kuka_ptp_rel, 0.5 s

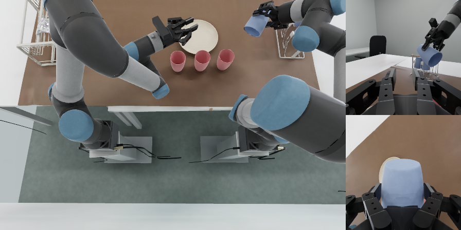R joints -210 -108 130 -123 -52 -5, 464 -342 268, 44 46 -77, -22 -78 -59, 70. L joints -239 -58 128 -249 -92 0, 427 -46 278, 50 -87 0, -87 -50 0, 29. Camera -156 25 973, 26 1 -97, 1 -100 0

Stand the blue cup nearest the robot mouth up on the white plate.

R: PTP_REL {A1 22.78, A2 7.73, A3 -10.13, A4 3.63, A5 -10.78, A6 56.10}
R: GRIP(30.0)
L: PTP_REL {A1 0.02, A2 0.06, A3 0.01, A4 -0.13, A5 -0.07, A6 0.00}
L: GRIP(29.2)
